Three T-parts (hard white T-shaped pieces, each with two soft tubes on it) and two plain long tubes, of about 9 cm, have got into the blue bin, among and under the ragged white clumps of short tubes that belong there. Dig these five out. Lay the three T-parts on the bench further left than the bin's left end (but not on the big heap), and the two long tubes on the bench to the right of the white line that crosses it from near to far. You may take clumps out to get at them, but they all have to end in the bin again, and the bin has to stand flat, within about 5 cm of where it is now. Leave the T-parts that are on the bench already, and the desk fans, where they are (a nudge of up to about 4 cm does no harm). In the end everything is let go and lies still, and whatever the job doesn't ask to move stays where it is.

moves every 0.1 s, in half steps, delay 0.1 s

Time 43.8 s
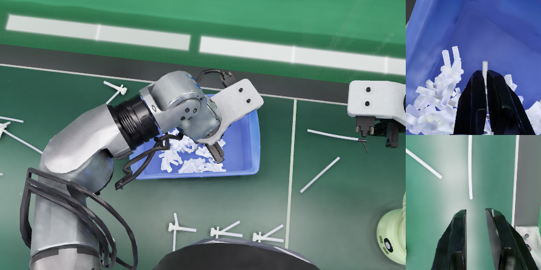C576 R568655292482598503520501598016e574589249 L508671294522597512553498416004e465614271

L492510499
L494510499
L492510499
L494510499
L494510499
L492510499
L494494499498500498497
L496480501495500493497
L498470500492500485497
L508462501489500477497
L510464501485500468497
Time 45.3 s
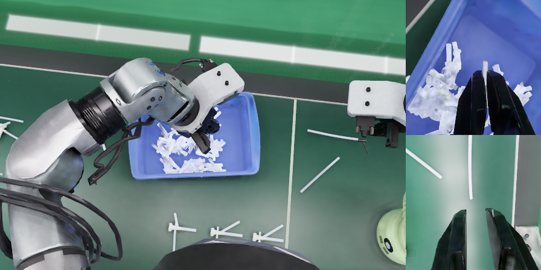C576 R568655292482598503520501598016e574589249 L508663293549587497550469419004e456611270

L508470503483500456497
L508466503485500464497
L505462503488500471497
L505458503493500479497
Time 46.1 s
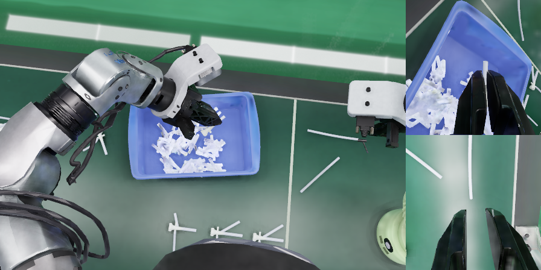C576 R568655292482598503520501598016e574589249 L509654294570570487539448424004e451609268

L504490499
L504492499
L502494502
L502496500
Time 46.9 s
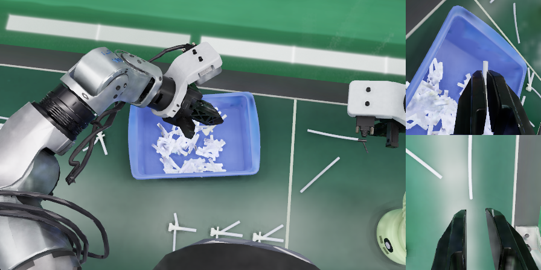C576 R568655292482598503520501598016e574589249 L509652294571569487538447424004e451608268

hold
L490484503505504509497
L481470505511508517497
L465458507519514530497
L453458507522516537497
L433470512519514534497
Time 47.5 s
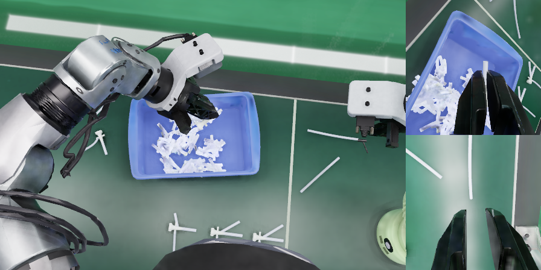C576 R568655292482598503520501598016e574589249 L505645295562578490538459417004e450603269

L417486514512508527497
L382500523511506523497
L363502530513510522497
L344506537516512524497
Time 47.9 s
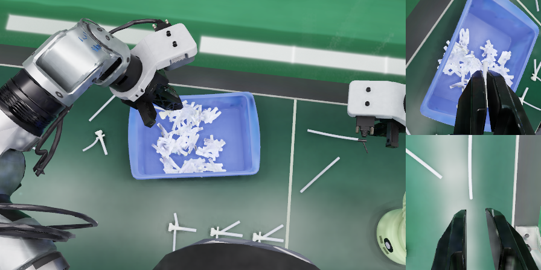C576 R568655292482598503520501598016e574589249 L487642298551586493540470413004e445596265

L342508537516514526497
L342508537516512526497
L347508535516512526497
L377534526514512524497
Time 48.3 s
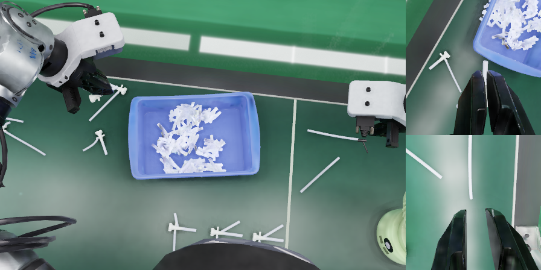C576 R568655292482598503520501598016e574589249 L462642304541591499536483408004e439595261

L402558519512510525497
L443590510511510523497
L469608509513510522497
L486602504511510519497
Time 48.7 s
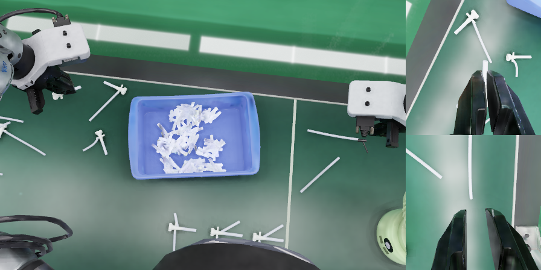C576 R568655292482598503520501598016e574589249 L449656306529596503533493406004e438599260

L495582505510508515497e504546501
L493560505507504509497e506540501
L491542509507500507497
L492516513507500505514
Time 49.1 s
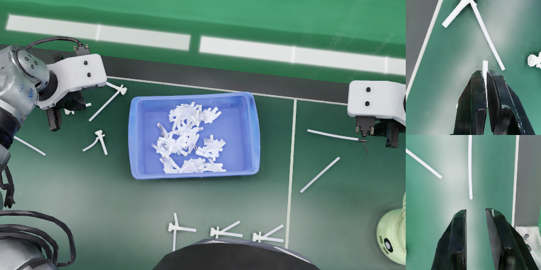C576 R568655292482598503520501598016e574589249 L450669306525597505530497405004e439606260

L490510503503500504513
L490504501501500504510
L492504499
L492504499
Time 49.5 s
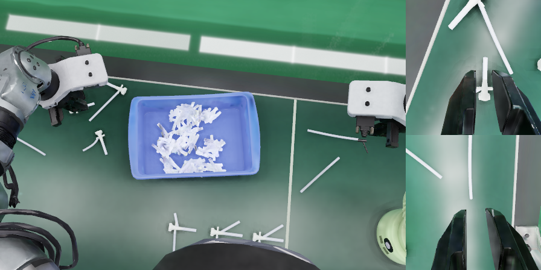C576 R568655292482598503520501598016e574589249 L450670307525597506530498405015e440607260

L492504499
L492486499
L492468499
L478432499
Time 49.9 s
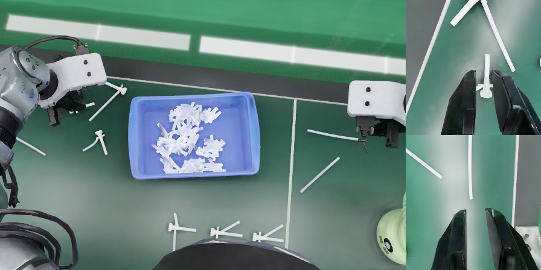C576 R568655292482598503520501598016e574589249 L448668307523597507531500405015e439605260

L462410500
L451406499
L453414499
L462436500
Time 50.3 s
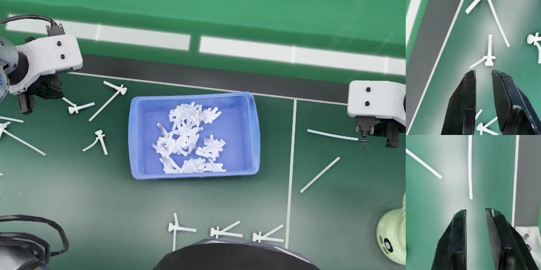C576 R568655292482598503520501598016e574589249 L442652307523597507530499405015e437599259

L472454500
L484476498
L492488499
L496494499
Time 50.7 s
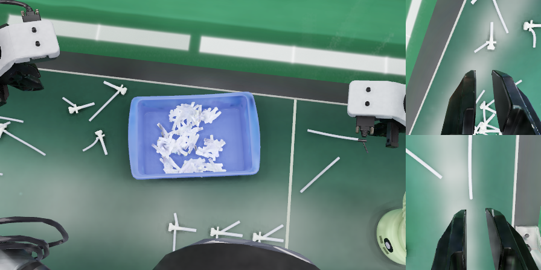C576 R568655292482598503520501598016e574589249 L438647307523597506530499405015e437597259

L498496500
L500496500
L500496500
hold
hold
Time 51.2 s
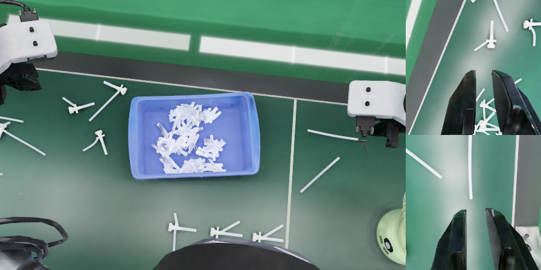C576 R568655292482598503520501598016e574589249 L438646307523597506530499405015e437597258

hold
hold
hold
hold
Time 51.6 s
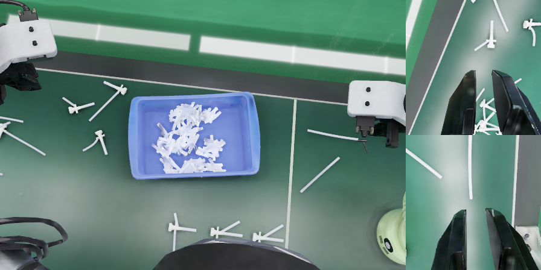C576 R568655292482598503520501598016e574589249 L438646307523597506530499405015e437597258

hold
hold
hold
hold
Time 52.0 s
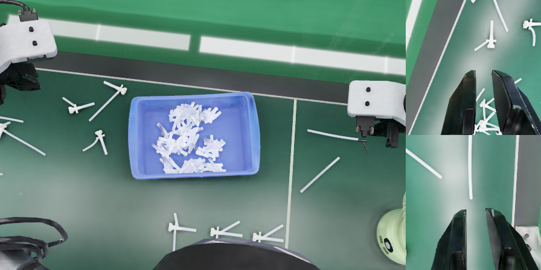C576 R568655292482598503520501598016e574589249 L438646307523597506530499405015e437597258

hold
hold
hold
hold
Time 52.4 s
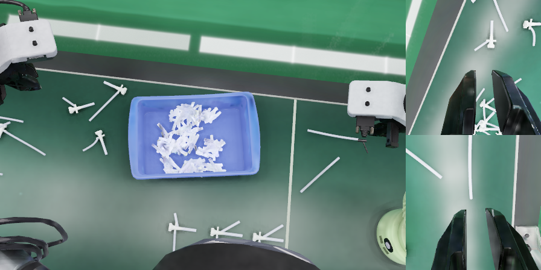C576 R568655292482598503520501598016e574589249 L438646307523597506530499405015e437597258

done
